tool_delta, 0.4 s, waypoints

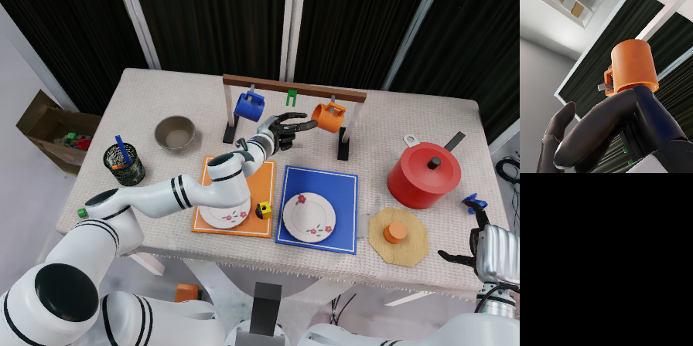R 416 679 224, -51 55 66, 40 -53 75, 104, tips -32 71 138, -36 164 134, -37 79 86, -44 88 62, -63 86 55. L 118 643 486, 90 -22 38, -17 62 76, 73, tips 8 81 130, 24 141 144, 24 83 82, 40 84 70, 57 81 61. Camera 834, 0 88 47, 100 0 0

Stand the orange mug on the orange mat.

L511545500519503514501
